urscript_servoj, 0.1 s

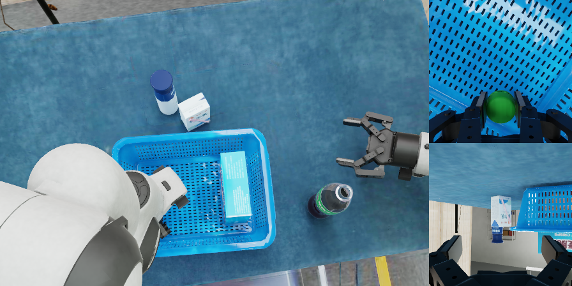R joints -49 56 9 -113 61 107 -31, 452 -353 105, 33 90 -27, -94 35 0, 85. L joints -27 41 -1 -148 -9 189 -4, 341 91 42, 0 1 -100, -86 -51 -1, 28. Camera 216 -38 1086, 26 -3 -97, -11 -99 0
servoj([-0.8623, 0.9767, 0.1552, -1.9698, 1.0677, 1.8716, -0.5329]) # right
rq_move(0) # right
servoj([-0.4648, 0.7120, -0.0130, -2.5843, -0.1538, 3.2919, -0.0741]) # left
rq_move(171) # left

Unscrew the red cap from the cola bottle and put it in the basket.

servoj([-0.8795, 0.9740, 0.1612, -1.9706, 1.0984, 1.8718, -0.5351]) # right
servoj([-0.4496, 0.7797, -0.0279, -2.5187, -0.1427, 3.2961, -0.0673]) # left
rq_move(241) # left
